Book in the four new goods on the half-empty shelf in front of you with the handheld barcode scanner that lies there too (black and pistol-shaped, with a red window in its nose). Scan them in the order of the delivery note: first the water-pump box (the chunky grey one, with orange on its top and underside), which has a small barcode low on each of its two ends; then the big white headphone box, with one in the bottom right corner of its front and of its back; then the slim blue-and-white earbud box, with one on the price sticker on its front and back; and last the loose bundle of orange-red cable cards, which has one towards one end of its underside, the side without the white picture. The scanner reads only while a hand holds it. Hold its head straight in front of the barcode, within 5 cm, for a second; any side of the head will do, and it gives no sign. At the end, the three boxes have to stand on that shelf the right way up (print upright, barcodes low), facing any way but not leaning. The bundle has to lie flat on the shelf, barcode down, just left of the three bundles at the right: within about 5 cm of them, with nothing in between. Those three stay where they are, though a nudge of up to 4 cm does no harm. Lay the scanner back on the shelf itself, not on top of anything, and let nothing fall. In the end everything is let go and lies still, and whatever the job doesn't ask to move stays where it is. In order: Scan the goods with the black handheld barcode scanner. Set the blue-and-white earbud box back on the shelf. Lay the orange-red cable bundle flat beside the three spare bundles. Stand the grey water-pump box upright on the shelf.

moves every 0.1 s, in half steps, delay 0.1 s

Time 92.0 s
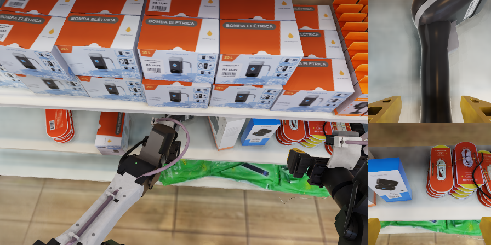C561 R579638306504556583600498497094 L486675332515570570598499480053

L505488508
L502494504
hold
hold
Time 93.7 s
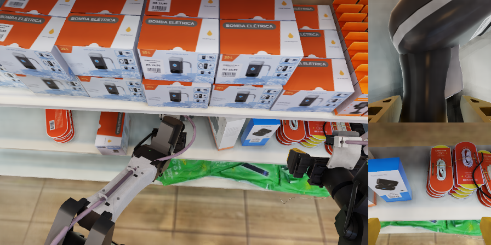C561 R579638306504556583600498497094 L490685343514568572598499482053

hold
hold
hold
hold
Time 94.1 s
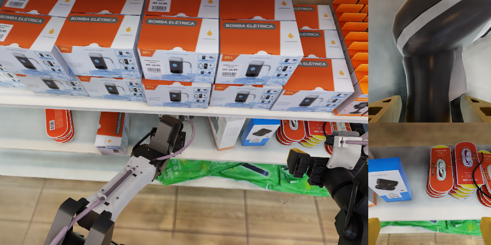C561 R579638306504556583600498497094 L490685343515568571598499481053

hold
L500500500500500500460
L498498500500500500460
L500498500500500500468
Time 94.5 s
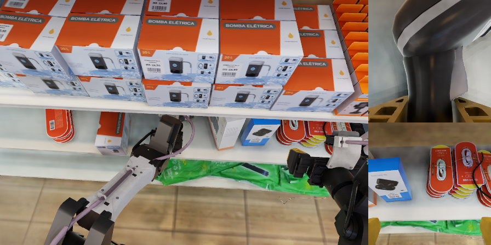C561 R579638306504556583600498497094 L490685343515568571598499481034

L500498500500500500467
L500498500500500500467
L498492494498500500490
L495484490494500502490
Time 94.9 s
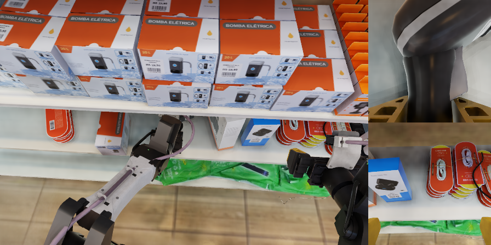C561 R579638306504556583600498497094 L490685343515569571598499481034

L491466489500494504490
L487450487510488503490
L475448460514478505490
L462448436516466505490
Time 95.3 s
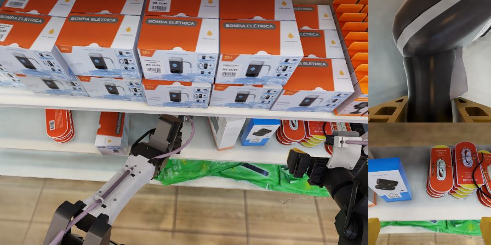C561 R579638306504556583600498497094 L488682341511570570599501484034

L448468387504460506490
L434494356490454507490
L426498347484452505490
L424486355488450501490
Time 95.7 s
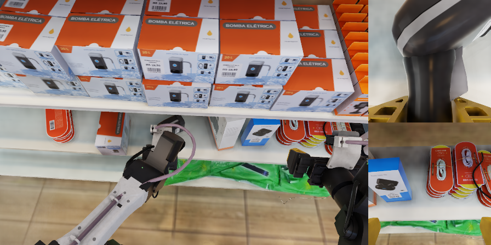C561 R579638306504556583600498497094 L480679318496577564600506498034

L423474367494444496490
L421472373495440492490
L423476391501434490490
L428476409509428485490
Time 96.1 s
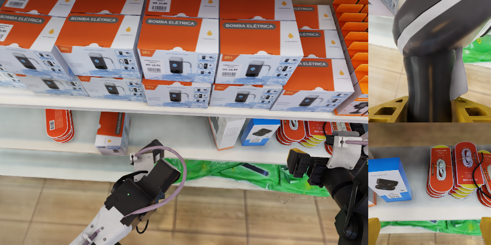C561 R579638306504556583600498497094 L467676294481584551597509521034

L434478436519422485490
L439482456525416484490
L436484476532418494490
L431486485534422504490
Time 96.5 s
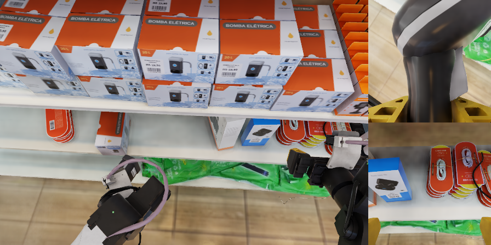C561 R579638306504556583600498497094 L458674283469585544583501556034

L434490498531438512490
L438494508527452518490
L454498527519472519490
L464504538511486517490
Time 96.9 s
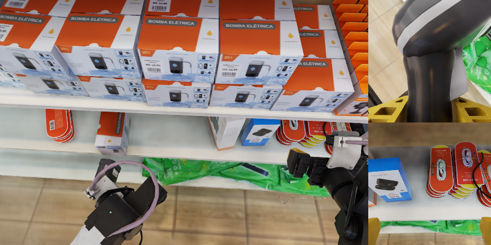C561 R579638306504556583600498497094 L452672284458580544566493575034

L471504542505494518490
L470504536499498520490
L471500522497500518490
L473498512499500518490
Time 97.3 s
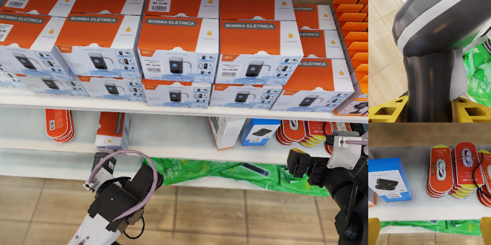C561 R579638306504556583600498497094 L450674290455579542562494578034

L478494505501500516490
L482494505503500514490
L482492505505498514490
L482492505505498512490
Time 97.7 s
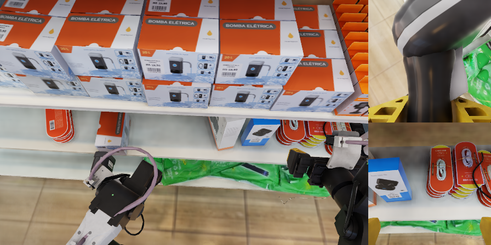C561 R579638306504556583600498497094 L449674290454579540563497578034

L482492505507498512490
L484492505505498512490
L488494503505500508490
L492498501
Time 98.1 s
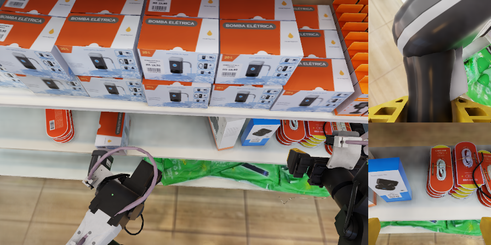C561 R579638306504556583600498497094 L448673291451576542562497578034

L496500498
L498502496
L500504496
L500504496
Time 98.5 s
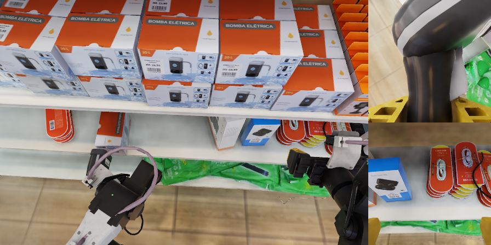C561 R579638306504556583600498497094 L447672291450575543562497578034

L500506496
L500504498
hold
hold
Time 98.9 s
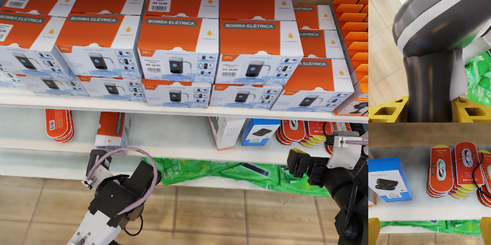C561 R579638306504556583600498497094 L447673291450575543562497578034

hold
R498496506510502497500 L517506487495500484490
R495494512522502495500 L535508478490500471490
R481502519538502493500 L561504476485524461490
R465512522546500495500 L581496481481546457490
R450540525544498501500 L584484492486566465490
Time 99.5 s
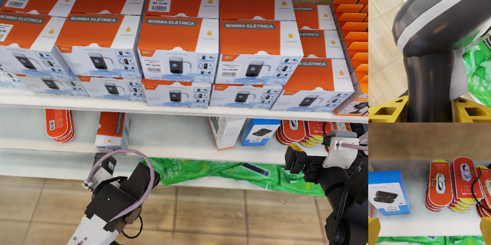C561 R577637311505536593600493497094 L452674288463583542566492574034

R446564532538498505500 L586476504490578473490
R444586534529498510500 L586470520499584480490
R446594536523500511500 L584470527503586488490
R452594529513500509500 L580472535508584493490
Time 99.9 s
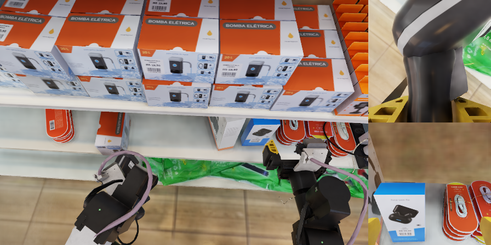C561 R565647318498511599600495502094 L463673291488587548587487547034

R457598523503500508500 L577474539510580495490
R469590522492500507500 L575480545512578499490
R476574524488500503500 L573488549512578503490
R484546527492500503500 L570498554513576507490
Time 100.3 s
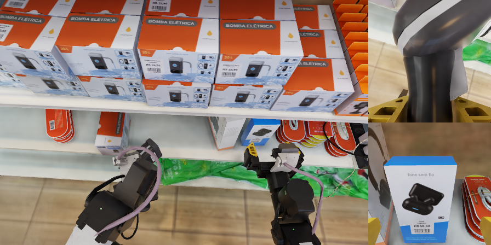C561 R559662322495512599600498505094 L473671299507582557598484511034

R490532527494500500500 L564510554513572511490
R495524518494502500500 L560522552511568515490
R497516512494500500500 L555530548511566515490
R497498508 L553532547509560513490
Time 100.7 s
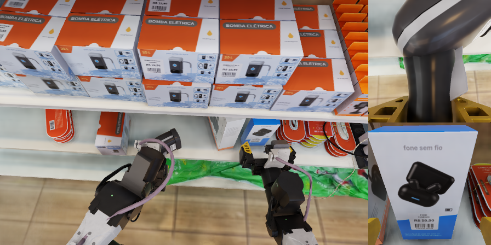C561 R558669325496518598600497505094 L482672310519576562598493479034

R496490506 L551532543509554511490
R496486506 L546530531505544508490
R496486506 L541528519500534504490
R496486506 L543520511496520500490
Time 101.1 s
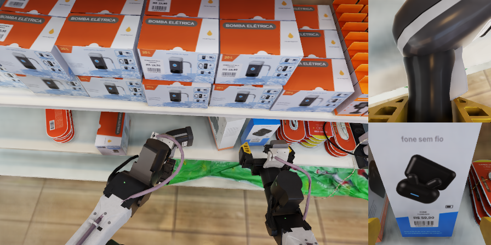C561 R558669326496519598600497505094 L486677317524575562592503461034

R496486506 L549514509494512496490
R496486506 L565504506494510494490
R496484506 L581490511497510490490
R496484504 L567484510499508490490
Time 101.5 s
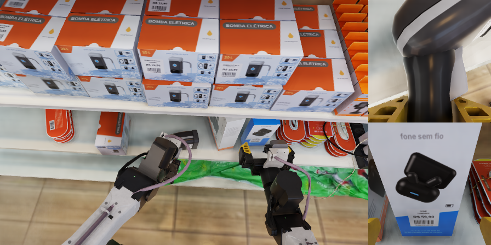C561 R558669326496519598600498505094 L492681318525578558590504457034

R496486504 L545484507499506490490
R496490502 L530482506501504490490
R498494502 L528482506501504490490
L528482506499504490490
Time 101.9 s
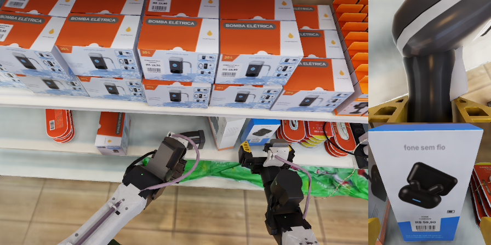C561 R557668326495517598600498505094 L494682318525578558590504456034

L528482506499504490490
L524482506501504490490
L520484503501504492490
L514488501500502494490
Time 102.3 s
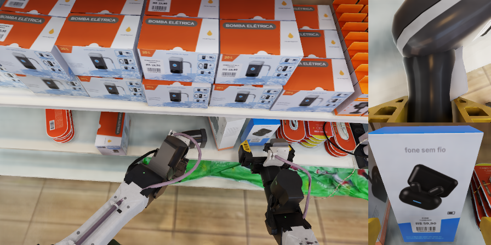C561 R557667326495517598600498505094 L496680319527577558590502456034

L510490501
L504496502
hold
L498504498
